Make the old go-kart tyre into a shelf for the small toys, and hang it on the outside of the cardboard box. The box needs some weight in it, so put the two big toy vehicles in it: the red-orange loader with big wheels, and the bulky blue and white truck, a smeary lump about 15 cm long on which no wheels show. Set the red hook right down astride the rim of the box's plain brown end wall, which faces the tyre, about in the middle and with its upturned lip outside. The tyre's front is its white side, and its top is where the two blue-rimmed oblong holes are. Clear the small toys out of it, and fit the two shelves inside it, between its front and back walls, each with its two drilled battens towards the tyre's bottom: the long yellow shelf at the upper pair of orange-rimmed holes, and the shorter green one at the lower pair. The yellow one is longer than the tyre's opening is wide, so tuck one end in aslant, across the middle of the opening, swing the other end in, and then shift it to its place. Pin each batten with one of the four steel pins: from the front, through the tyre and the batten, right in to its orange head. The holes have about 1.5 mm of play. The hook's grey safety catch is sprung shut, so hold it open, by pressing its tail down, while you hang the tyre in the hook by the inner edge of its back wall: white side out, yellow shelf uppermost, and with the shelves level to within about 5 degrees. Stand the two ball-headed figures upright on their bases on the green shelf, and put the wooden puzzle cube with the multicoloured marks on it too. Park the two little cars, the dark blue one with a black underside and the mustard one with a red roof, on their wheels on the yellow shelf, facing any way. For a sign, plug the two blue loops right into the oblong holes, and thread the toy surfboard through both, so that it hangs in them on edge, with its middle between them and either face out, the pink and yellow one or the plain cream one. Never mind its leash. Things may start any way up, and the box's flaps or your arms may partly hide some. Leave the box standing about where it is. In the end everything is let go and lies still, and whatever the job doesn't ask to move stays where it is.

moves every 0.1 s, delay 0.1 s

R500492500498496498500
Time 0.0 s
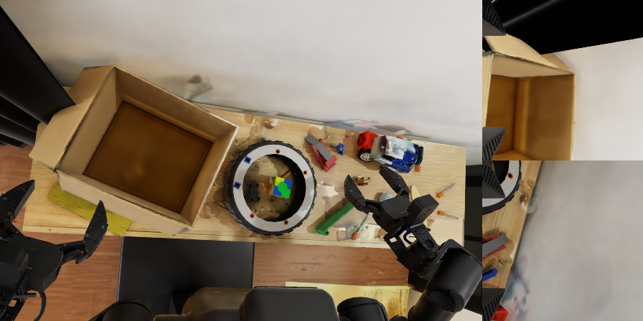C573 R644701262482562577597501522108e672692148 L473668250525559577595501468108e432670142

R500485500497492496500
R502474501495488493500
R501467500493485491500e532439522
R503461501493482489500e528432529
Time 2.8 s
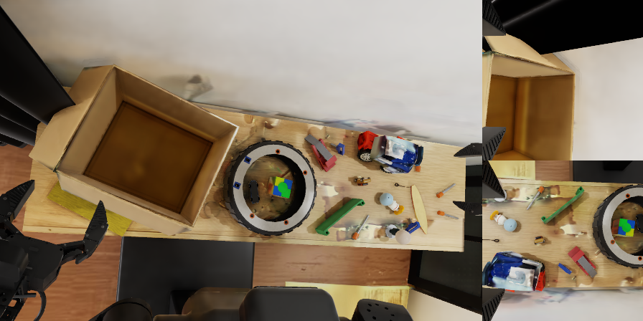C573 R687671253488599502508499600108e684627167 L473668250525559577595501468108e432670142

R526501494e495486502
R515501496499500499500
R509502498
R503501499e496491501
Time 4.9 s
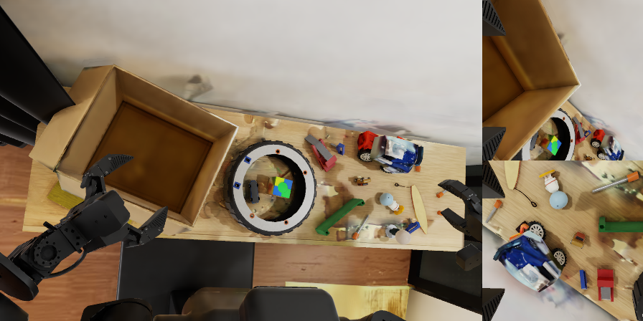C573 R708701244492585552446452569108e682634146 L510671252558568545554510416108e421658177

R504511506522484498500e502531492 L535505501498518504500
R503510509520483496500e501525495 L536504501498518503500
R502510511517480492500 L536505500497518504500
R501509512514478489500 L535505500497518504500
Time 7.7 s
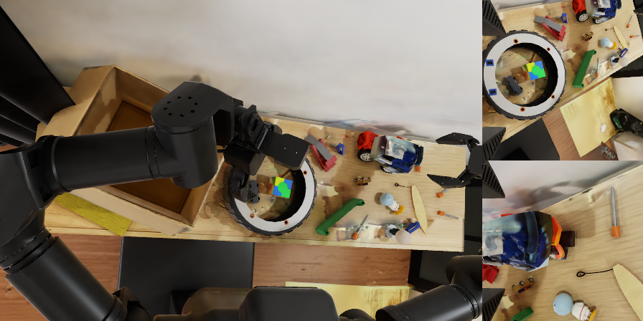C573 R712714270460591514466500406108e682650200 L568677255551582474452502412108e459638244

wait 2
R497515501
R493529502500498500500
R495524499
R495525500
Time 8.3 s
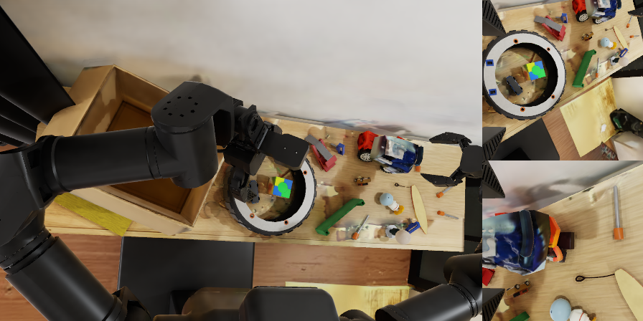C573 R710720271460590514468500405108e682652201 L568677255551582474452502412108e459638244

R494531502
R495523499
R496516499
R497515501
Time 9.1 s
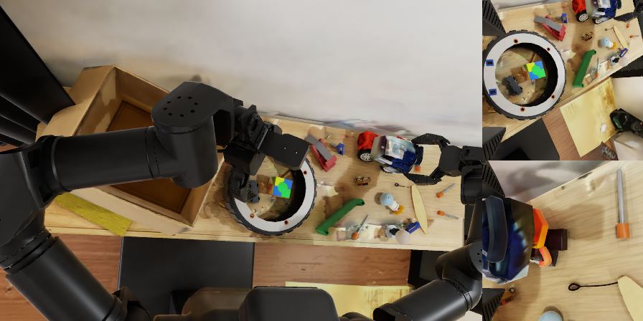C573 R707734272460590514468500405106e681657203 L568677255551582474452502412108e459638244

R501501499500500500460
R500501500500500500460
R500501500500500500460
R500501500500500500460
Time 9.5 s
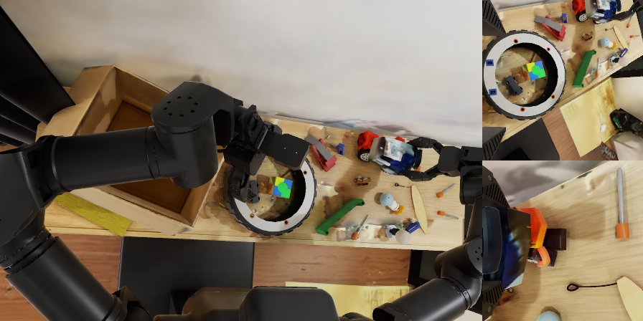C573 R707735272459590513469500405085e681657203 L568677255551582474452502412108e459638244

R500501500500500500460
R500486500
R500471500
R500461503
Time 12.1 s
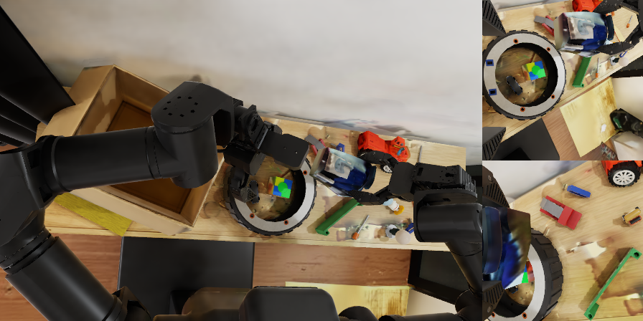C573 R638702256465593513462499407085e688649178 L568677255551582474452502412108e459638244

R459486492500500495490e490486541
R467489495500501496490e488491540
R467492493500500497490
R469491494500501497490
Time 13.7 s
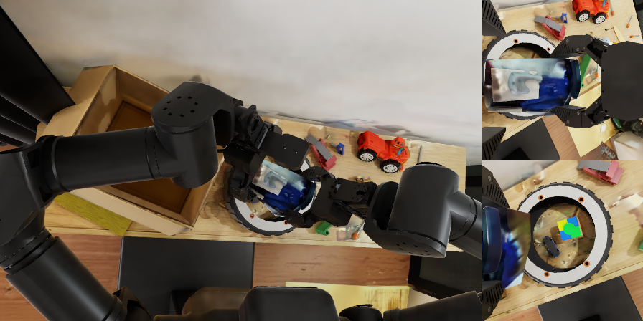C573 R588688245485598510452502412085e655601208 L568677255551582474452502412108e459638244

hold
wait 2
L505509497
L511518494501500501500
L512523490
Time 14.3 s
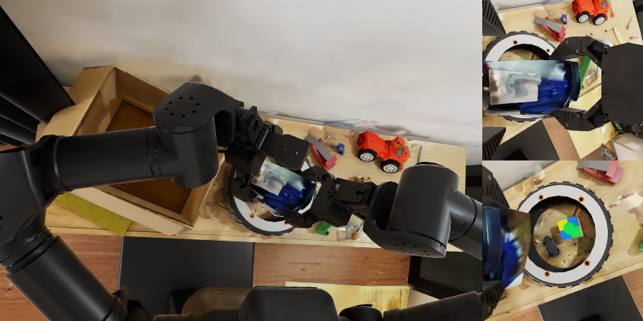C573 R588688245485598510452502412085e655601208 L569680255552582475453503412108e460639244

L511519491
L508516494
L506512495
L505510496
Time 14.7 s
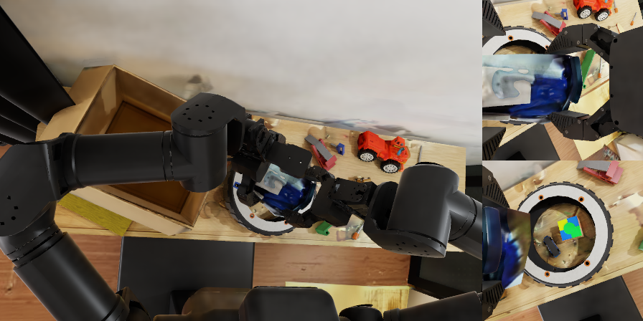C573 R588688244486598510452502412085e655601208 L574686253551582475453503412108e463641247

R498499501 L504510495
R497498502 L503509495
L503506497
L503506498
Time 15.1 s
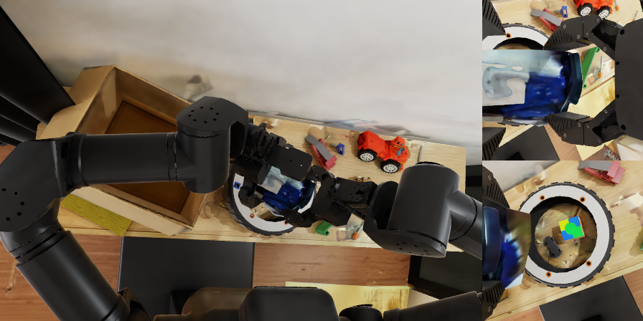C573 R587688245485598510452502412084e655601208 L575689251551582475452503412108e464642247

L502506498
L502505498
L502505498
L501503498501501500460
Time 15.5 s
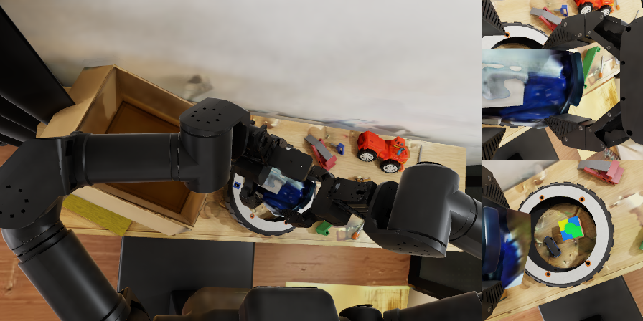C573 R588688245485598510452502412084e655601208 L576691251551582475452502412108e465643248

L500502498501501500460
L500500499500500500460
R498500498 L501500501500499500460
R498500499 L501500501500500500460
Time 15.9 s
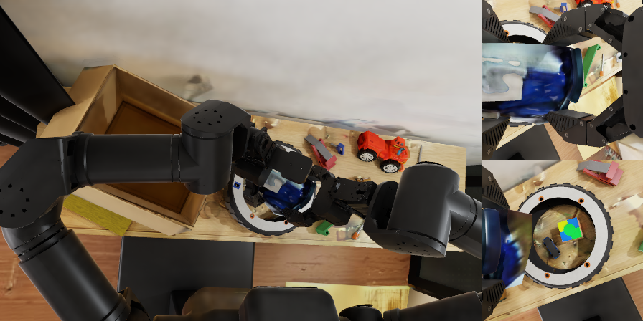C573 R588688245486598510452502412084e655601208 L576692250550583475452503413089e465643248

L501500502501500500460
L500499502501500500460
L500499501
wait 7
R499500499500500500518
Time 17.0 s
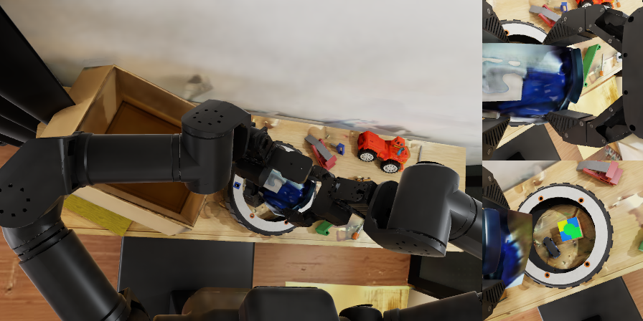C573 R588688245486598510452502412083e655601208 L576692250550583474452502413089e465643248

R499500499500500500518
R499500499500500500516
R501500500500499499508
hold
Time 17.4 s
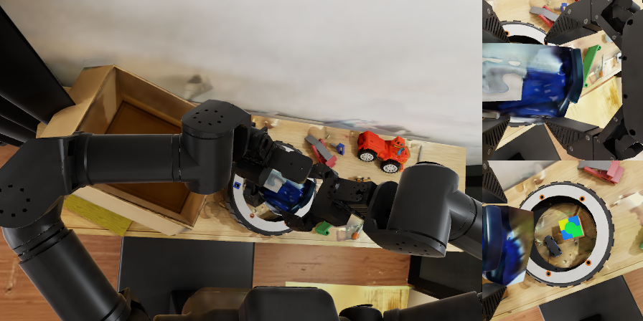C573 R587688245485598510452502412099e655601208 L576692250550583475452503413089e465643248

R502501501
R503501501
R503501501
R505481499
R508461497
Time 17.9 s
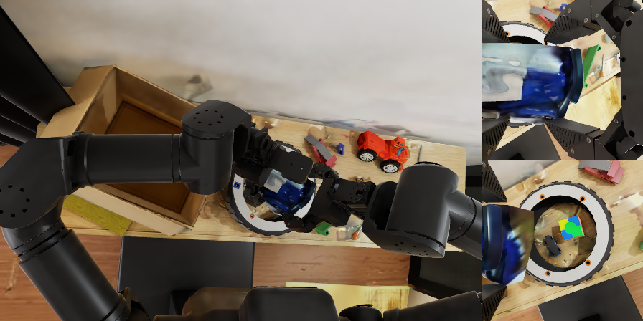C573 R588687244486599509453501412101e654600208 L576692250550583475452503413089e465643248

R507451499
R507451498
R504471500e497491489
R501490503
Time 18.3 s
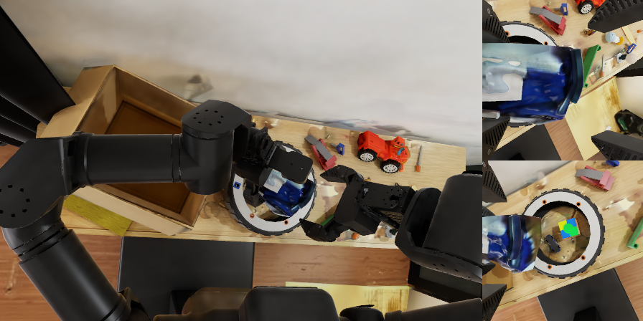C573 R590669242485598509453501412101e654597204 L576692250550583475452503413089e465643248

R503500502
R503501501
R503501501
R503501501
R503501501
hold
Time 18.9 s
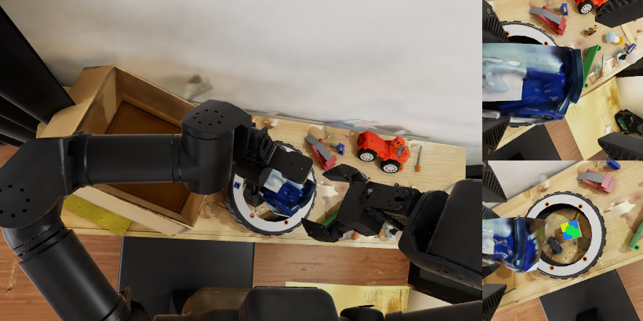C573 R590668243485598510453502412101e653595202 L576692250550583475452503413089e465643248

hold
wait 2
R500502500499508501506 L496492501501497502490
R500504500497516502506 L491484501502495505490
R503505501496519502500 L487470503505493507490
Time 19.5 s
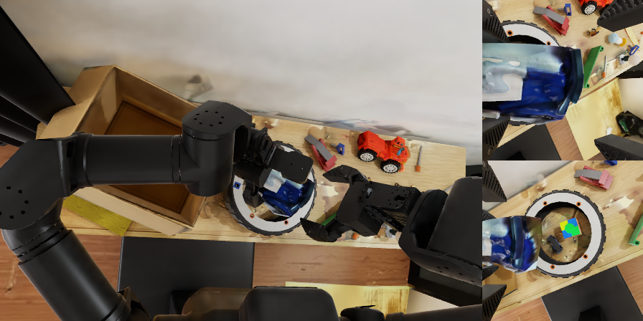C573 R590669242485598509447500416103e652594200 L575690250549584477454502411089e465640247

R504505503496520502500 L483463503506491509490
R505505503496520501500 L473456507507487513490
R505505502496519501500 L465453510507484516490
R505505502496519502500 L458459513505481517490
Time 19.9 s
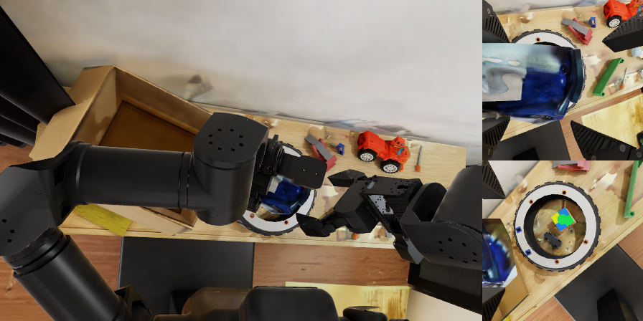C573 R591671242484598507426493434106e647588193 L565676252536593489469501405089e467626243

R506505502496519502500e495495491 L453470515502479518490e504448467
R507506502496519501500e498497494 L446482517500480516490e494457464
R506507501495519502500 L441487520500482513490
R507507501495519502500 L441495519498486508490
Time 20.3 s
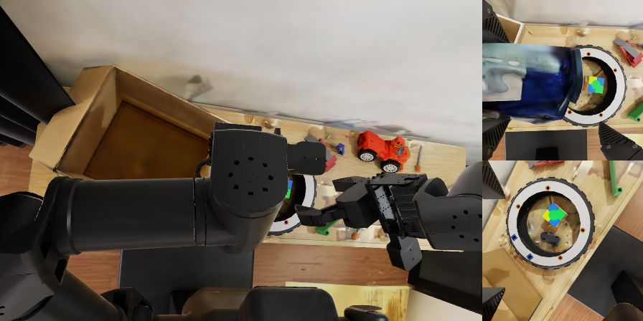C573 R592673243483598506412488454106e645585189 L548666256516599498492499400089e468608233

R508506502496519502500 L443500516498490505490
R509506502496519502500e504500493 L444505514498494501490e465500470
R509506502496519502500e510503495 L445509513498497498490e462507471
R508507501495519503500 L451523510498497498490
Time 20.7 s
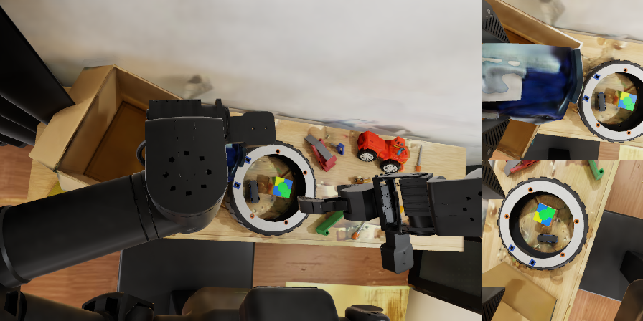C573 R595676244481598504403482483106e644584185 L522665264510599497506496400089e455607221

R509507502495519502500 L460537506499498498490
R509507502496519503500e551532497 L472545501500499498490
R509507501496518504500e560543496 L481549499500500498490
R506506499495517506500 L488549496500501499490
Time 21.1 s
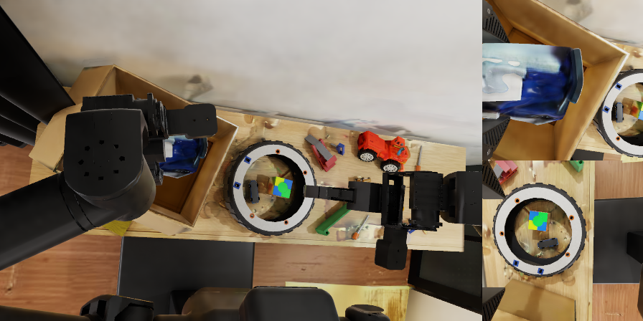C573 R600679245482598504402481509106e655590184 L508677267513599498509497400089e442616216

R507506500495518504500 L491548496501500499490
R510506501496518504500e545557495 L494545495
R509506501496517505500e540561495 L495543494500500500490
R510506501496517505500 L497541494501501500490
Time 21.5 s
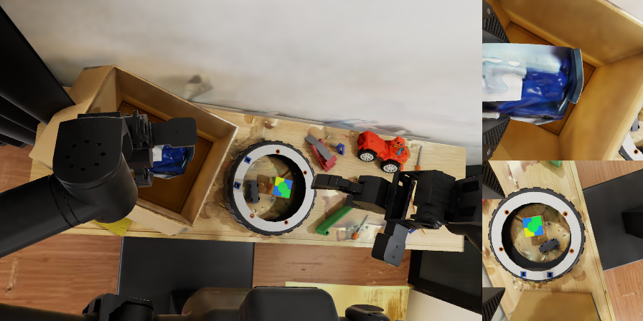C573 R606682246478597503411478539106e676612181 L504697266514599502509500400089e435627215

R512505502496518504500 L498540494501501499490
R515506503496518503500 L499539494
R516506504496518504500 L499539494500500500490
R518506504497518504500e510557495 L500540494500500500490
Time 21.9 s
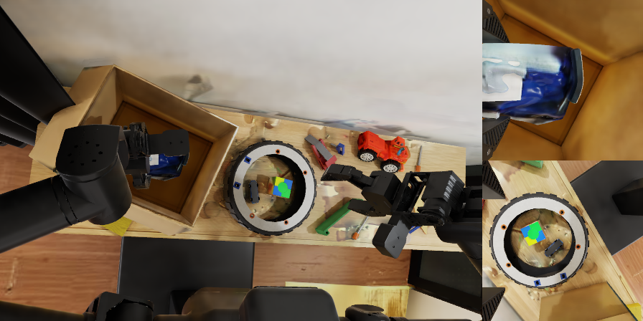C573 R613685247475597503425479563106e686635179 L503713266515599505508504400089e432635216

R520506505497518504500 L501540494500500500490
R521507504496518504500 L502542495
R523508505496518503500 L502543495
R524508506496518503500 L502544496
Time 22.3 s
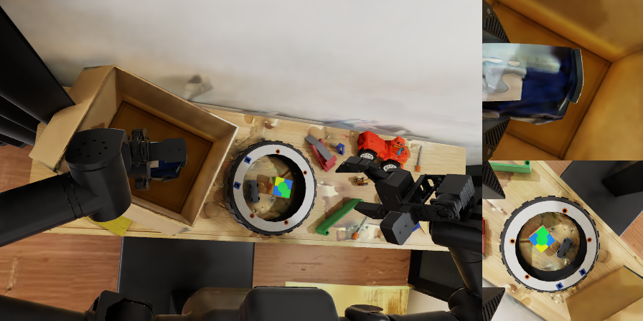C573 R622688249473596505446480582106e688655176 L504728265515599507508506400089e432640218

R526509505496519504500e499515486 L502543498
R529510506496519504500e500507482 L501533497
R533512505495519502500 L499524497
R534513505494519503500 L500515499
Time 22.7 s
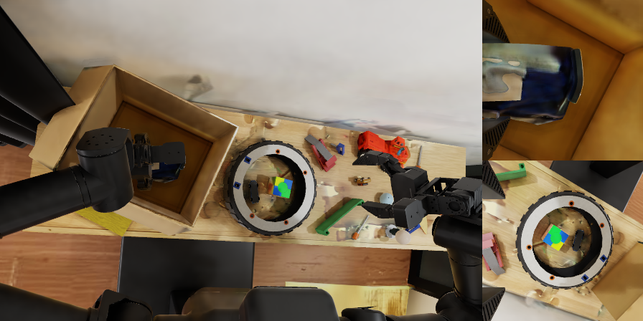C573 R634692251470595508470483594106e687663171 L505742265515599506508505400089e434644222

R535512506495519503500 L499511499
R540514508496519503500e500498486 L500508499
R543515508496519503500e501492485 L499506499
R550518507494518502500 L499504499
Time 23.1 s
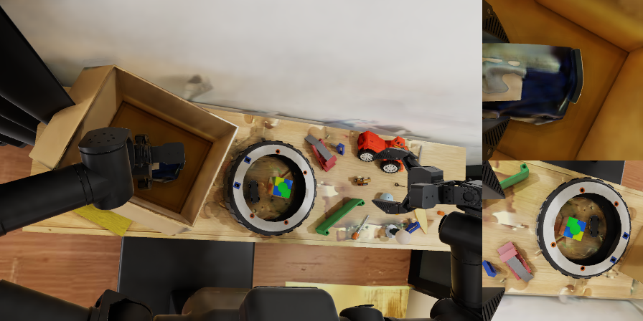C573 R649697254469594510497488599106e687666167 L505746265515599506508505400089e434645223

R552519509495517502500 L499503499
R532511506497511502500 L499503499
R510505501499504501500e501493498 L500503499
Re501493498 L500502499
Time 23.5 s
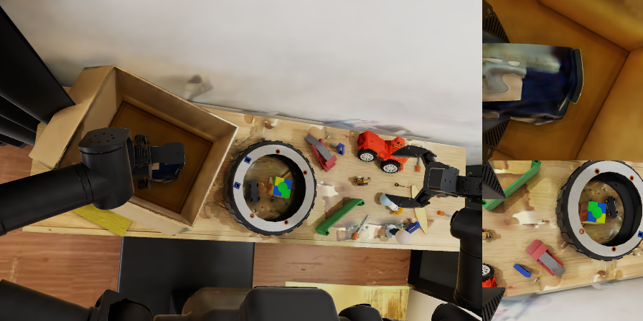C573 R664703257468594511516494598106e687665165 L505746265515599506508504400089e435646223

hold
hold
hold
hold
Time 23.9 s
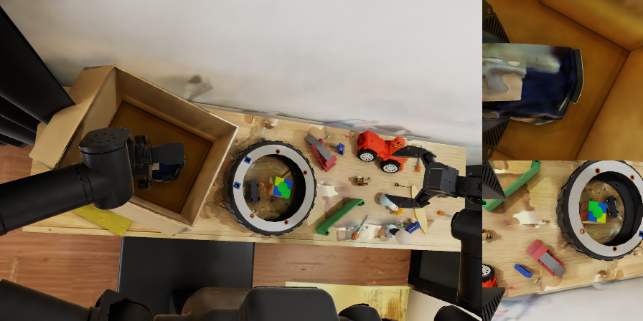C573 R665703257468594511516494598106e687663164 L505747264515599506508504400089e435646223

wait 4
R514504503499502500500 L500501500500500500520
R528509505498505501500 L500500500500500500520
R535513506498508501500 L499500500500500500518
R522509504499505500500 L499500500500500500510
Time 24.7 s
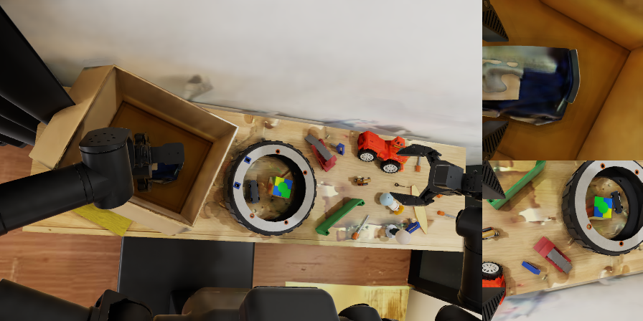C573 R671705258468594511520495598106e687662165 L505747264515599505508504400101e435646223

R522510503498504500500e502488502 L500494500
R530512505498505501500e502485504 L499488500
R536515504498506501500 L500485501
R523511502498504500500 L500489502
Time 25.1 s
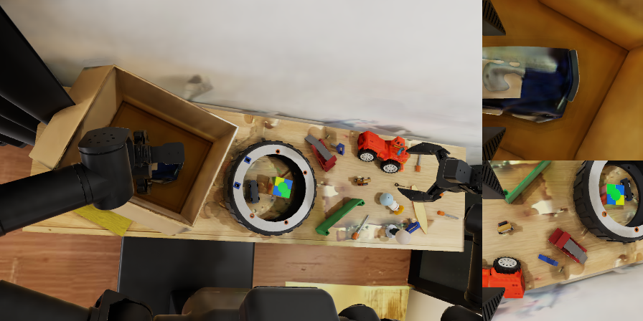C573 R680708260468594512526496597106e688659166 L505745264515599505508503400108e434645223

R522512503498504500500 L500483501
R527515505499504500500 L500474501
R531518503498505501500 L501470503
R522513502498503501500 L500478502
